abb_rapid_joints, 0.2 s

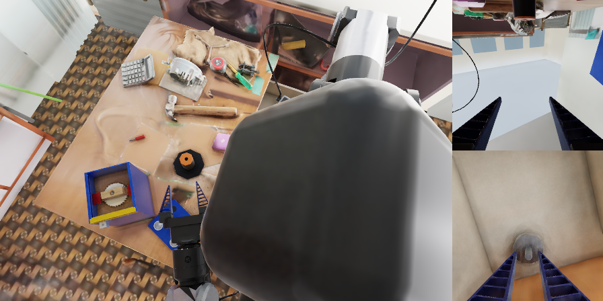R joints 6 -77 79 -87 57 23 71, 3 -492 -105, 29 -10 -95, -34 -94 -1, 34. L joints -46 47 -98 -103 -108 45 121, 281 -74 185, 42 -91 0, 91 42 0, 75. Camera 131 17 889, 9 -31 -95, -96 -29 0
T_ROB_R: MoveAbsJ [5.9,-76.6,79.0,-87.0,57.4,23.0,70.9], vmax, fine, tool0;
T_ROB_R: g_MoveTo 34.0;
T_ROB_L: MoveAbsJ [-45.6,46.9,-97.9,-102.9,-108.4,45.1,120.7], vmax, fine, tool0;
T_ROB_L: g_MoveTo 74.6;

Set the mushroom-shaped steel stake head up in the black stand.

T_ROB_R: MoveAbsJ [5.9,-76.4,79.0,-86.9,56.9,23.8,70.2], vmax, fine, tool0;
T_ROB_R: g_MoveTo 0.0;
